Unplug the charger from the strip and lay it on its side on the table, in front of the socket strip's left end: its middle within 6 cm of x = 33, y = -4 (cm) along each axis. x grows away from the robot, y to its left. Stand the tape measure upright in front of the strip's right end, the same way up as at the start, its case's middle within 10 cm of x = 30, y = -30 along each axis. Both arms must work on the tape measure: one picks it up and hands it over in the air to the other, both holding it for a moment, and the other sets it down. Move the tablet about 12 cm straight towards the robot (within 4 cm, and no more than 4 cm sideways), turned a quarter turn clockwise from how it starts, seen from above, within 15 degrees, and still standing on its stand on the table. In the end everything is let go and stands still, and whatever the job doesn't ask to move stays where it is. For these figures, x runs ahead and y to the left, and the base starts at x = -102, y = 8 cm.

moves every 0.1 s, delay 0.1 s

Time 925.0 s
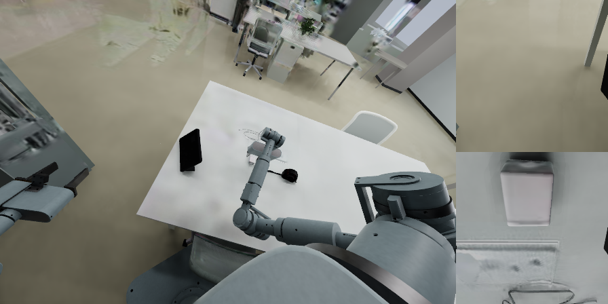C552 R591683377506594534402500519088e550630275 L398652312506540592600502493088e402639155 E466560

done
